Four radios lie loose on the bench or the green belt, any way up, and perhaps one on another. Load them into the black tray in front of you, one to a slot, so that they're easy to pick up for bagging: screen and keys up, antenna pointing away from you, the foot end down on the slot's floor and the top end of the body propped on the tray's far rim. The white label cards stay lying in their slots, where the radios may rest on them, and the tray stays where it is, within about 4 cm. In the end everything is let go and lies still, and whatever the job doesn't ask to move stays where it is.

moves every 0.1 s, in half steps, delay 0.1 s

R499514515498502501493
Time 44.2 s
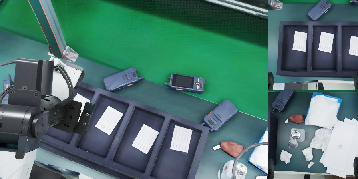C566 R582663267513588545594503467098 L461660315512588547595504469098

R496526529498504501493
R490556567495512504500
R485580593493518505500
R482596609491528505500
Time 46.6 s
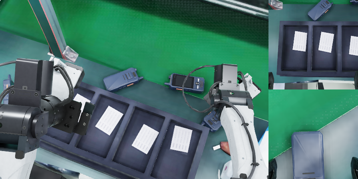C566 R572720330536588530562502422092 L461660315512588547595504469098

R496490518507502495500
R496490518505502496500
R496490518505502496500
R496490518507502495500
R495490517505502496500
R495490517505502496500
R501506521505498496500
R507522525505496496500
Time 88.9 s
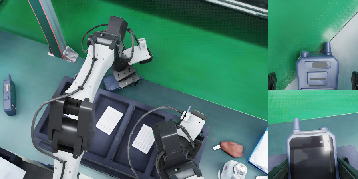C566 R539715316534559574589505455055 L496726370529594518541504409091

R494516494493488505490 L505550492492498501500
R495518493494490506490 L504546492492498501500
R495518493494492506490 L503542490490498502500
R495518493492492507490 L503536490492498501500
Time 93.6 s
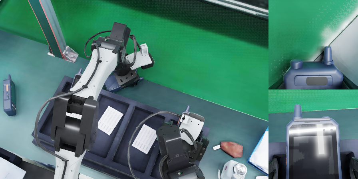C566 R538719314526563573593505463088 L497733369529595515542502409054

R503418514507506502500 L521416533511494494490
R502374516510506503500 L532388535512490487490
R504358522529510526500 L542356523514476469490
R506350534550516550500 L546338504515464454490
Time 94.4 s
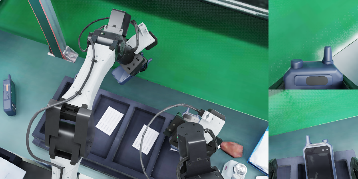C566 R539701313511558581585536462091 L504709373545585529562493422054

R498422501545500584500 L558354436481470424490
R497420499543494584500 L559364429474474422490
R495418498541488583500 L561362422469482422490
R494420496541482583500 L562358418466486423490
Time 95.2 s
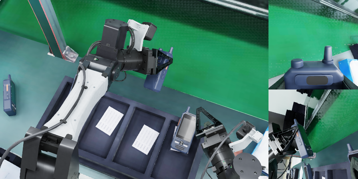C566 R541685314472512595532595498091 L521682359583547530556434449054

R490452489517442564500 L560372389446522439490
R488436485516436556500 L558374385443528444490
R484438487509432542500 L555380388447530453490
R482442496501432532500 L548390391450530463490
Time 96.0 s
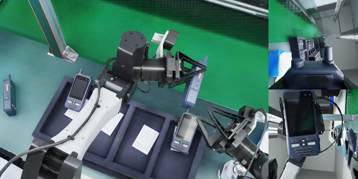C566 R538676311429482568487598512091 L539664339599516502516403483054

R504458505509498501500 L494474477497506497490
R505452502513502500500 L497506486494506500490
R508450504515502499500 L497504486496506499490
R508452504515504501500 L498500488497506499490
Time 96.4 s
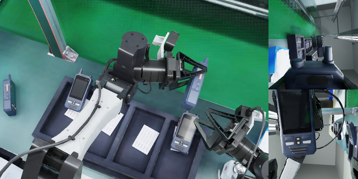C566 R537676309426483565485599508091 L539665339599516501516402488054

R508450505515504501500 L498492488
R509454507513506500500 L497486486
R509456507513506500500 L497484486501506497490
R509454507515506499500 L497484486501506497490
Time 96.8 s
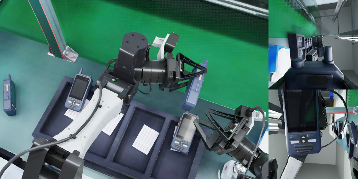C566 R537676309426483565485598508091 L539666339599516500516402489054

R509452507516506498500 L497484486503506497490
R509452507516506498500 L497484486503506497490
R509452507516506498500 L497484486
R509452507516506498500 L497486486
R509452507516506498500 L497484486
R509456507515506499500 L498486488
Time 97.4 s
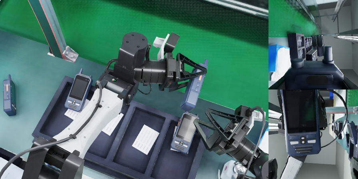C566 R537675309426483565485598509091 L540666338599516499516402489054

R509462507511506500500 L496486489
R508476505507506502500 L497486491
R506482506505504502500 L497486491
R506484506504504501500 L497486491
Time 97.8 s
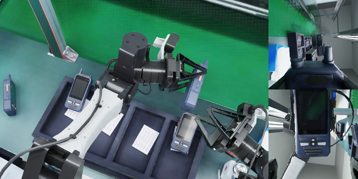C566 R537672309426481564486598513091 L540666338599516499516402489054

R506488506 L497486491
R506488506 L497486491
R506488506 L497486491
R506488506 L497486492
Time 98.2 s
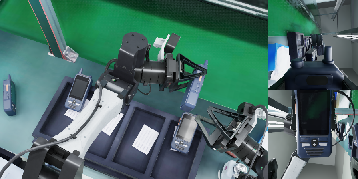C566 R537672309426480564486598514091 L540666338599516498516402489054

R506488506 L498486494
R506488506 L498486494
R506490504 L497486497
R505492502 L497486497
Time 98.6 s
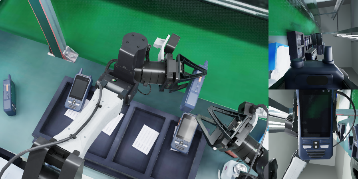C566 R538671310426480565486598514091 L540666338599516497515402489054

R503494501 L497486497
R501496502 L499486496
R501496502 L497486497
L497486497
L497486497
R487500517 L499486496
R474500535498502501500 L499486496
R456496550 L499486496
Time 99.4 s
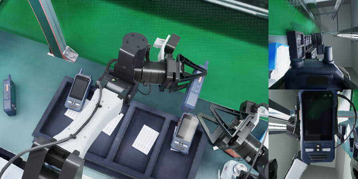C566 R538670311427480566485598514091 L540666337599516497515402489054

R438496557 L497486497
R449498548505502496500 L497488497
R467510538 L497488497
R484520525 L499488496
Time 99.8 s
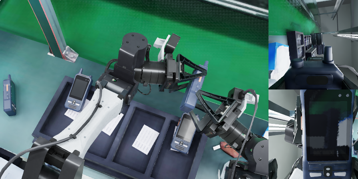C566 R530666318427479565486598515091 L540666338599516497515402489054

R489524517 L499488496
R490524512 L499488496
R490524512 L497488497
R489524510 L497488497
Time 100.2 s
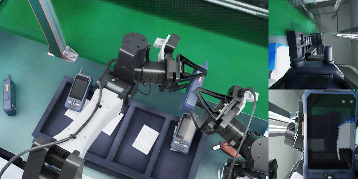C566 R530666319429479567487598517091 L540666338599516497515402489054

R487524511494498500500 L497488497
R486526509494498500500 L499488496
R486524509 L499488496
R488522507 L499488496
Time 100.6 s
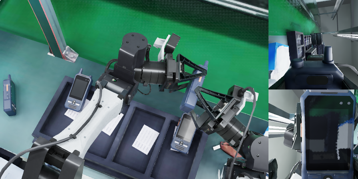C566 R530667320429479567487598516091 L540666338599516497515402489054

R488522507 L497488497
R488522507 L497488497
R488522507 L499490496
R488522507 L499494498
R489520506 L499494498
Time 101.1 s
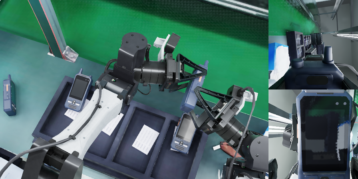C566 R530667320429480567487598516091 L539665337599515497515402488054

R493514505 L499494498
R496506501 L499496498
R500504500 L497496499
L497494499
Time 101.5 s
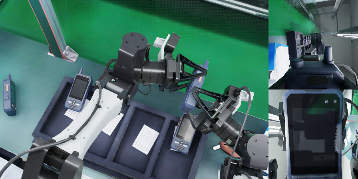C566 R529669321428481567487598514091 L539665337599515497515402488054

L499496498
L499496498
L499496498
L499496498
L499494498
R500500500500500500460 L499496498
R500500500500500500460 L499496498
R500500500500500500463
R500502500500500500479
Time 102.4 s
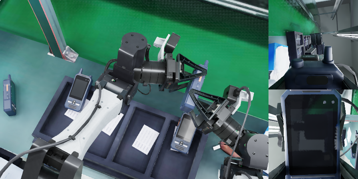C566 R529669321428481567487598515054 L539665337599515497515402488054

R500502500500500500480
R500502500500500500480
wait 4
L500498500500498500540
L500500500498498501540
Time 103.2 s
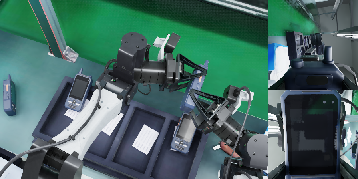C566 R529669321428480567487598515054 L539665337599515498515402488060

L501502502498500501529
R501492496 L502514506497500503505
R501492496 L503522508
R501492496 L503522509
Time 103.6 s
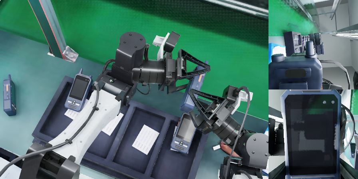C566 R529670321428481567487598514054 L539662336599514498514402487096

R501492496 L503520509
R501492496 L503520509
R501492496 L493526509495498504500
R501492496 L481532511493498505500
R494494494502500495490 L440540509490496508500
R488496490501502491490 L401544508489492510500
R477496485503504480490 L361542523500474517500
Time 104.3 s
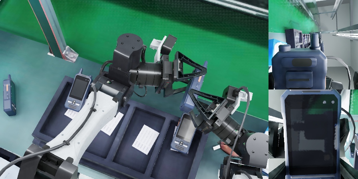C566 R529672321428483567487599511054 L534664335599516497516402492096

R468488476510504469490 L348538528513460523500
R465486479515506458490 L345538529522456530500
R467488484515508454490 L343546536526454537500
R468494495516510450490 L344556544526456544500
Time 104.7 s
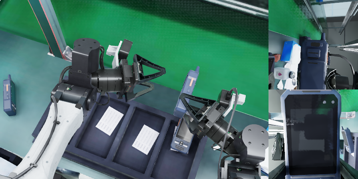C566 R524675319427498569499600502054 L509667336595527516528404497096

R471490502517510447490 L341562547524458549500
R472482506519510442490 L339558550524462553500
R473478508519510440490 L338550552524464555500
R474478511518510438490 L335560556515470558500
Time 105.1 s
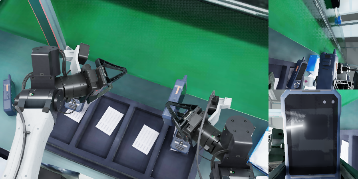C566 R519684317432522570524597493054 L483674340581544539548412501096

R477482513513510438490 L331574555505474562500
R478498516508512435490 L328586554497478563500
R482510519502512435490 L327598550492480565500
R485524523498514435490 L326596542485486565500
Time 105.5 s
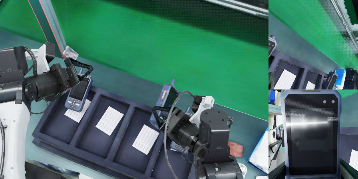C566 R514690315444546569553584487054 L458681345560562551568427509096

R488540526493514434490 L325590538483488564500
R489546523491516435490 L324592536476494564500
R492536520492516437490 L326598529470496564500
R492524520495516438490 L326604525463500562500
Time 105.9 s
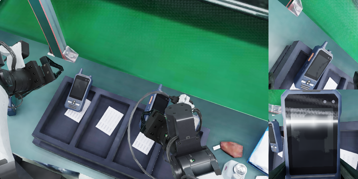C566 R509699314465569564577560478054 L434690350535580549584450520096

R495518521496516437490 L327606521458502560500
R497526520496516437490 L332610517452506556500
R499532520495516438490 L338614512446510551500
R505532519497516444490 L369608507448512544500
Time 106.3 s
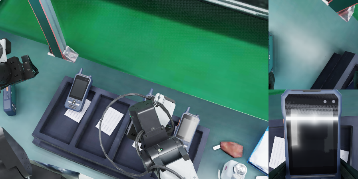C566 R506706314491582557591530471054 L411701355513594533594478527096

R508528521499516451490 L394602502452514537500
R511512519504514464490 L430580494463512526500
R511500517506512476490 L450566492471508519500
R508490516508510486490 L467550491479506512500
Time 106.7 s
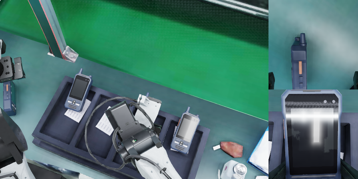C566 R506713314513584552595505468054 L398711358499599515597497524096

R505486515508508493490 L476544492484504508500
R502488512507506495490 L484520497492504507500
R502490510506506498490 L489494504500504506500
R499490509506506498490 L490496502
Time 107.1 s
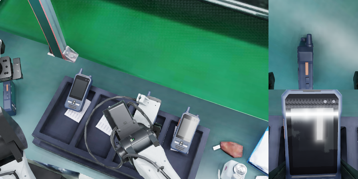C566 R507712315516583553594503467054 L396712358496599514597501523096

R499490509506506498490 L490498502
R499490509506506498490 L489498500
R499490509506506498490 L489498500
R499490509506506498490 L489498500
R500494506 L489498500
R500496506 L489498500
